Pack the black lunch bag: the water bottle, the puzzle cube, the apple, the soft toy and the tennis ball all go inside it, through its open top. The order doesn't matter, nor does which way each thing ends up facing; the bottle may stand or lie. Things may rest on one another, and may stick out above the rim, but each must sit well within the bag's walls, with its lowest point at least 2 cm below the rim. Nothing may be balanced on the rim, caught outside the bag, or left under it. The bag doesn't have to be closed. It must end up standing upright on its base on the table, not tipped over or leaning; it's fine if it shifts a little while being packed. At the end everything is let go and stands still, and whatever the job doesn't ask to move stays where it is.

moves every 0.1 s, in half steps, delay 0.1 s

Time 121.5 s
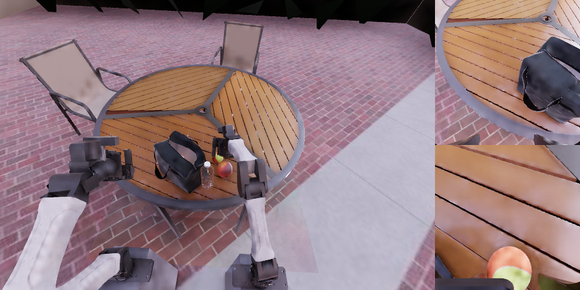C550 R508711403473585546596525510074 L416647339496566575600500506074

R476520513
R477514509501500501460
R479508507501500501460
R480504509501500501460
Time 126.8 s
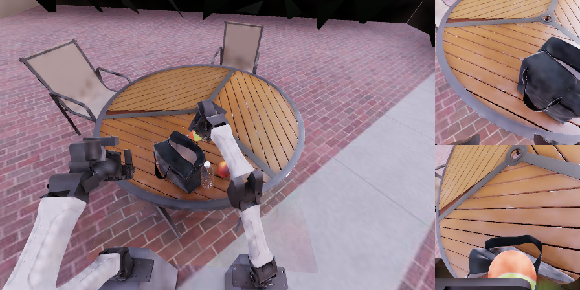C550 R477657397472571565584551481061 L416647339496566575600500506074

R430494465494522511490
R436504474496522510490
R435508484497524511490
R431520488496524513490
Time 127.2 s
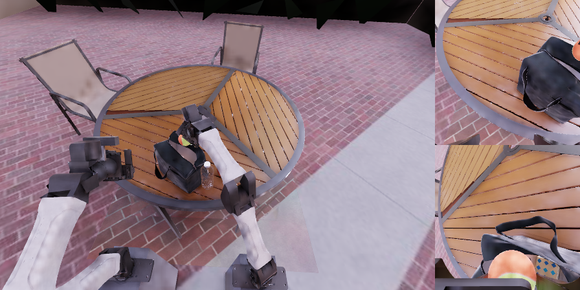C550 R465658390474572565579554472061 L416647339496566575600500506074

R433528494494522511490
R441548498492518509490
R449560501492516506490
R455568500492514506490
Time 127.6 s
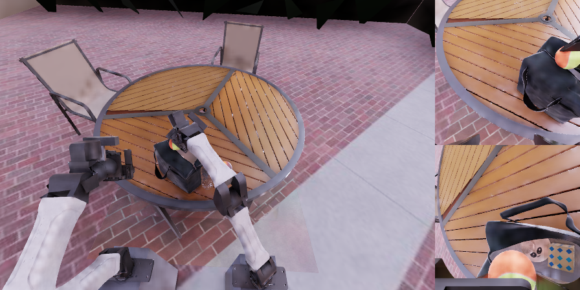C550 R454664387477574563574556463061 L416647339496566575600500506074

R465550505494510506490
R466560503492506506490
R466578503490500504490
R462592505487498504490
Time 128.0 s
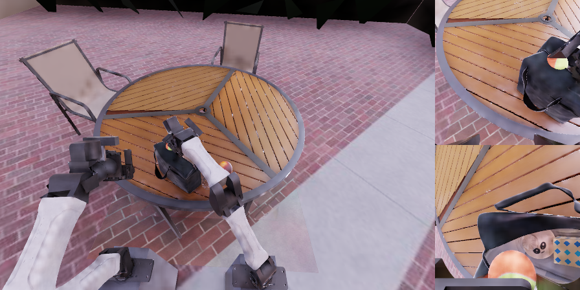C550 R449671387477574563571557458061 L416647339496566575600500506074

R472578495487496502490
R477574497487494504490
R480556503493494507490
R483554506493492507490
